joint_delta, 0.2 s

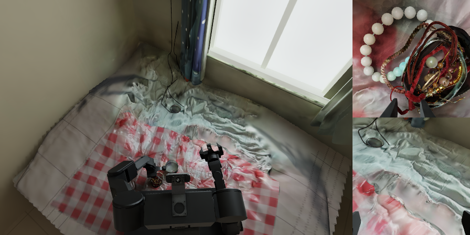R joints 4 11 4 -105 4 3 32, 444 -223 301, 93 2 -37, 13 -95 27, 99. L joints 39 -21 -80 48 29 -45 -44, 351 175 35, -17 -2 -99, -98 -9 17, 21. Camera -163 13 1569, 56 -2 -83, -4 -100 -1

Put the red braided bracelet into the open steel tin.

L500500500500500500500495
